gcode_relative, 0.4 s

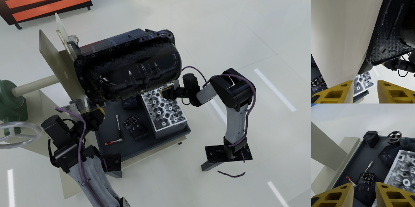R 355 -29 527, 39 83 -40, 71 -55 -44, 24. L 166 257 720, 84 -42 -34, -16 -80 58, 26. Camera -158 40 1353, 47 -2 -88, -8 -100 -2

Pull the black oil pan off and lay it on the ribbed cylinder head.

T1 G91 G1 X1.3 Y-25.6 Z39.7 A5.5 B-2.8 C0.8 S23.7
T2 G91 G1 X6.0 Y11.7 Z7.0 A2.7 B-3.8 C3.1 S25.5
